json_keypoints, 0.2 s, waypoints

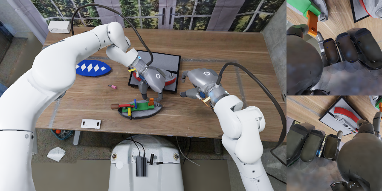R 438 -167 252, 16 14 -98, -97 23 -12, 42, tips -71 -138 228, -69 -191 229, -31 -144 132, -12 -150 119, 3 -158 114. L 433 -37 145, -13 13 -98, 6 -99 -14, 19, tips -64 150 219, -64 178 220, -29 146 128, -12 151 120, 5 160 111. Camera 121 -9 855, 42 1 -91, 0 -100 -2
{"right": {"points": [419.0, -183.4, 369.0, 467.6, -173.8, 255.4, 407.6, -159.6, 247.9], "thumb": [-70.6, -138.0, 228.1], "index": [-69.2, -191.3, 228.9], "middle": [-31.1, -144.4, 131.7], "ring": [-12.2, -150.1, 119.5], "little": [2.7, -158.0, 114.4]}, "left": {"points": [448.7, -52.7, 263.4, 434.5, -56.1, 142.7, 432.1, -17.9, 148.1], "thumb": [-64.2, 150.3, 219.4], "index": [-63.6, 178.1, 220.4], "middle": [-29.2, 145.9, 128.5], "ring": [-11.6, 151.3, 120.4], "little": [4.6, 160.3, 111.3]}}

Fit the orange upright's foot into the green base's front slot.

{"right": {"points": [418.9, -183.4, 368.9, 468.5, -174.0, 255.4, 406.5, -159.4, 247.6], "thumb": [-70.4, -138.3, 228.0], "index": [-69.0, -190.8, 228.8], "ring": [-12.2, -150.1, 119.6]}, "left": {"points": [449.9, -50.0, 263.3, 434.4, -45.6, 144.0, 431.4, -26.0, 146.8], "thumb": [-64.2, 150.2, 219.5], "ring": [-11.5, 151.3, 120.5]}}
